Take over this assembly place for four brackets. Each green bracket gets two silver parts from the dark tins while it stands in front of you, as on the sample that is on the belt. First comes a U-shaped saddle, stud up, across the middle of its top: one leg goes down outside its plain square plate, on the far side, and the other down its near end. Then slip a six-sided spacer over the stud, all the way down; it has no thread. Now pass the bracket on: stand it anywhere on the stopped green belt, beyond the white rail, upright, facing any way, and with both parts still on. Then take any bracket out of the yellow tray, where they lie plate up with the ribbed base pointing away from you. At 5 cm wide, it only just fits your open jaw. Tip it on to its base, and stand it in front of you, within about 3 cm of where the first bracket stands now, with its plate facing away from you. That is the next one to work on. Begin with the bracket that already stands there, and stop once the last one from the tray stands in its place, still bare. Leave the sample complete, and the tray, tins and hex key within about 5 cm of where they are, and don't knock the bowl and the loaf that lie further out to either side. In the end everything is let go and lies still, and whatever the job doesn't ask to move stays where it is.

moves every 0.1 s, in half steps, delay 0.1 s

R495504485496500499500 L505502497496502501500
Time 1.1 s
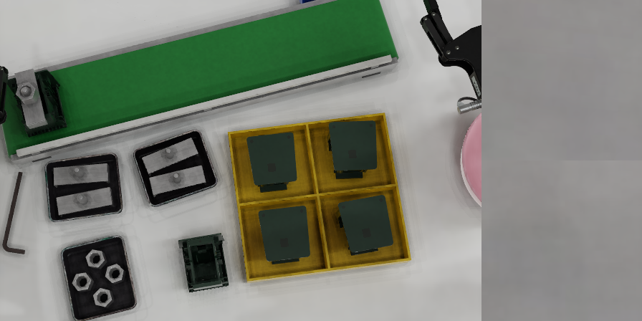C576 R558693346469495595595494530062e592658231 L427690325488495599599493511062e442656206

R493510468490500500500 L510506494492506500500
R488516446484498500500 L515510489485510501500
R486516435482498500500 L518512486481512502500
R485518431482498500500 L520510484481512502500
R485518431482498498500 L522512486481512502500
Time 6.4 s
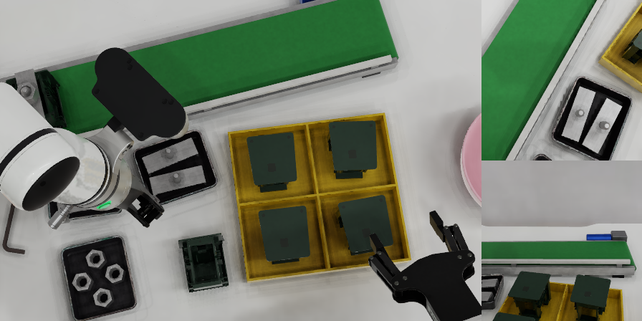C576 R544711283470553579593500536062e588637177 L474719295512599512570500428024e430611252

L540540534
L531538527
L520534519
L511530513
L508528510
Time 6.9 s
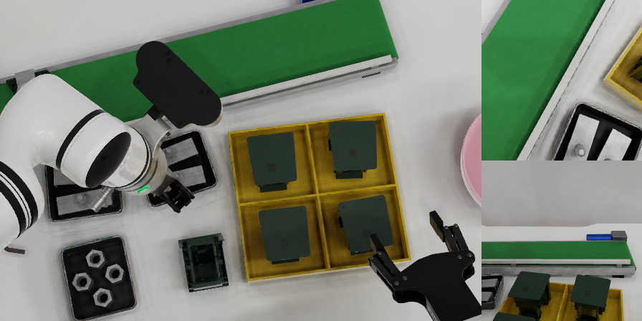C576 R544711283470553579593500536062e588637177 L480729300512599511570500428024e442619254

L505520507
L503512505
L505504505502500498476
L505502503502500498476
L503500503500500498487
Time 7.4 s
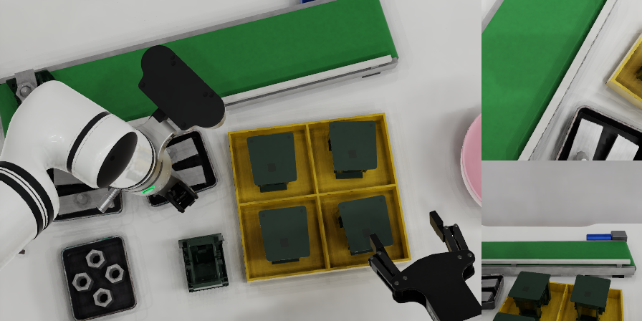C576 R544711283470553579593500536062e588637177 L481732301512599512570500428011e444622254

L501500504500500498492
L502500502500500500492
L502500500500500500492
L500490500
L500478500
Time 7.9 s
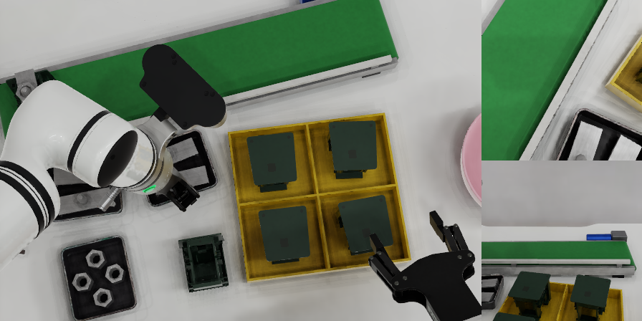C576 R544711283470553579593500536062e588637177 L481732301513598512570500428009e444622254

L498458502500492500492
L498442502502484500492
L498438502502476502492
L500440498500472502492
L507456487500468500492e485476501
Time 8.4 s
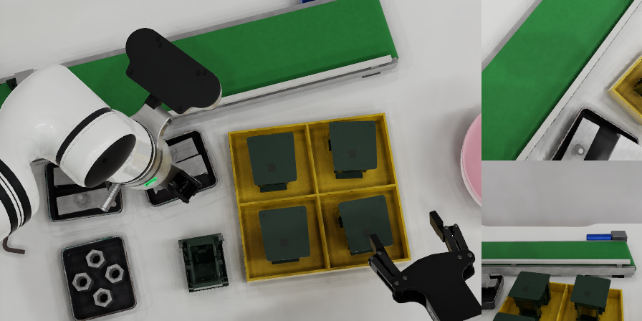C576 R544711283470553579593500536062e588637177 L482721301511598514581499441009e439614255

L511472480502466500492e488488499
L518486467500466500492
L520492466500466502492
L519496463500468502492
L521496462500468500492
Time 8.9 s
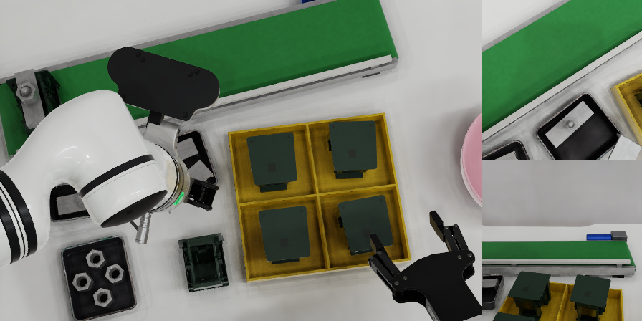C576 R544711283470553579593500536062e588637177 L485715295505598517596499472009e438611256

L521496462500466502492
L523498464500468502492
L523498464500468500492e518520502
L521496464500466500492
L521496462500466500492
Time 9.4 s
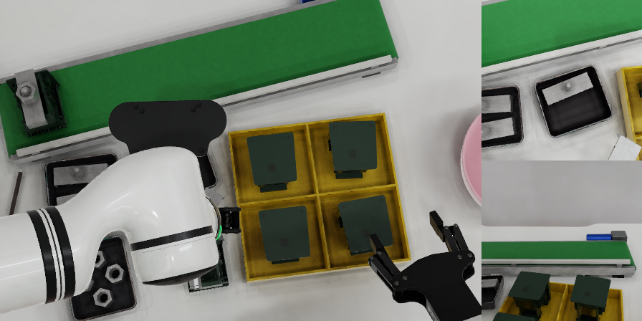C576 R544711283470553579593500536062e588637177 L490715286500598517600499506009e442613257

L523496464500466502492
L523496464500466502492
L523496464500466500492
L520496466500466500492
L519496471500470502492
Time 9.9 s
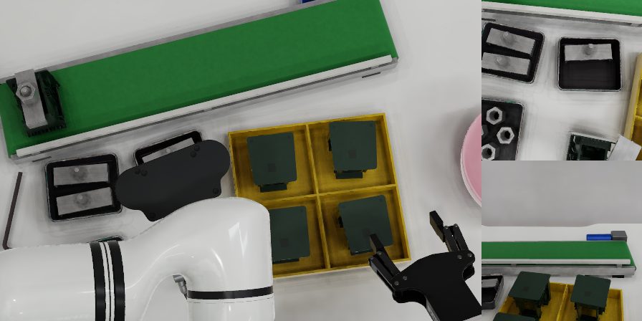C576 R544711283470553579593500536062e588637177 L495714276494599516592499539009e449617257

L515496479500480502492
L510496484500484500492
L507496487502486500492
L509498488500486500492
L509498488500488500492
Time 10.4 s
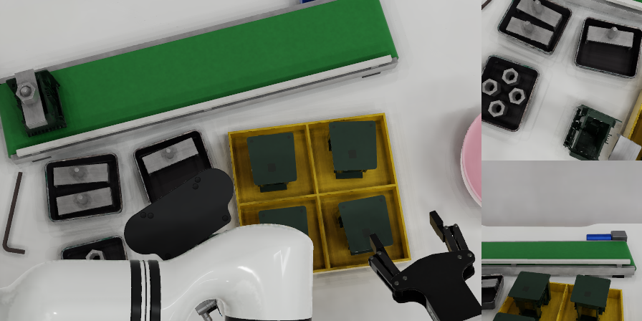C576 R544711283470553579593500536062e588637177 L498713271491599515583500556009e454620257

L506498491500490500492
L506498491500490502492
L507498489500488502492
L504498493500492500492
hold
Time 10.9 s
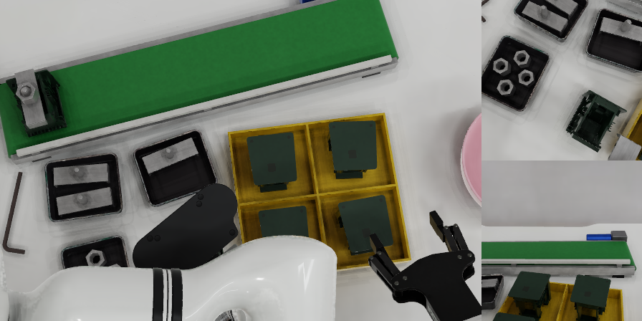C576 R544711283470553579593500536062e588637177 L500713268489599513577500564009e457621257

hold
hold
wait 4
L490502510
L480502518
L467506529
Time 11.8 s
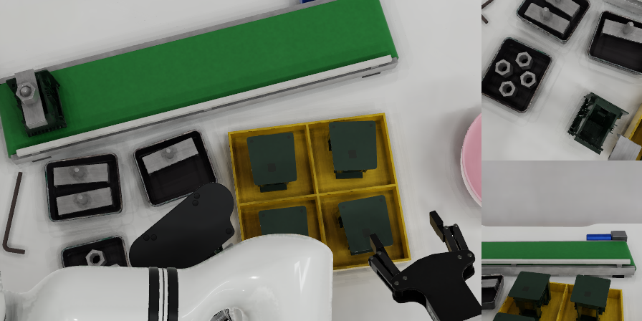C576 R544711283470553579593500536062e588637177 L498713269489598513577500564009e456621257

L457510535500502500492
L465514527
L480516516
L495520505
L497522503
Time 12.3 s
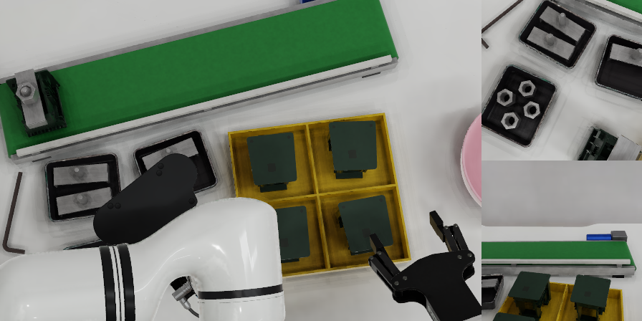C576 R544711283470553579593500536062e588637177 L490716275488598514577500564009e450621256

L504524499
L506524499
L505520497
L505514497
L504508499500500498524
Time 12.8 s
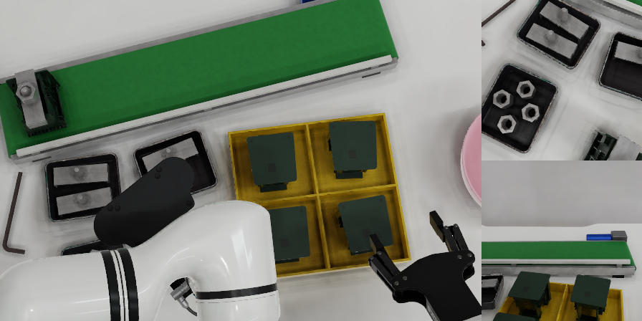C576 R544711283470553579593500536062e588637177 L490720276488598514577500564009e450623255

L506504499500500498524
L504502499500500498520
L504502499500500498505
L506502499
L506502499
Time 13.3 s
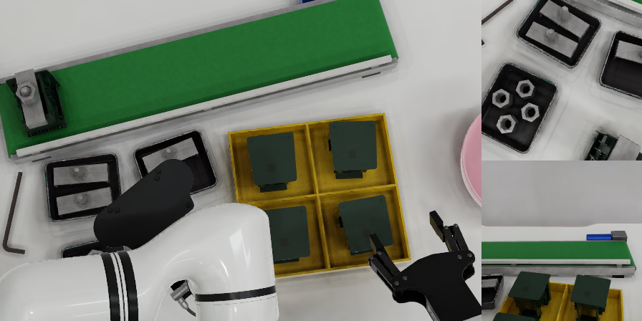C576 R544711283470553579593500536062e588637177 L490721276488598514577500564032e450623255

hold
L503490497
L505478497
L496462489500504500500
L487452483500506502500
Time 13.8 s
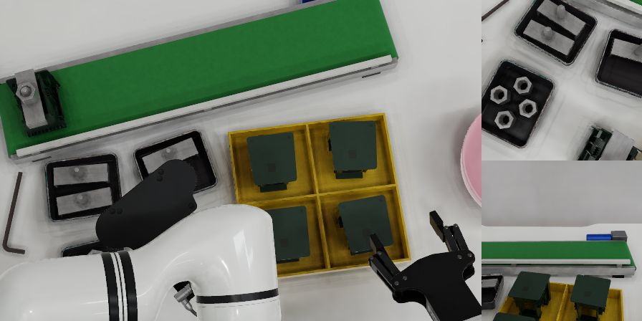C576 R544711283470553579593500536062e588637177 L491718275490598514577499564032e449622255

L461470473500516502500
L444490469502524502500
L450502474502518502500
L456508476500518500500
L447514474502522500500
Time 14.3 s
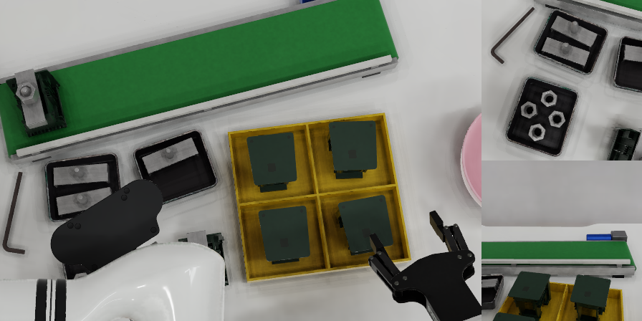C576 R544711283470553579593500536062e588637177 L482714269490598517585500552032e438618253

L438516467502522502500
L449514470500522500500
L458512476500518500500e447514455
L465508482500512500500e455522455
L471506483500508500500
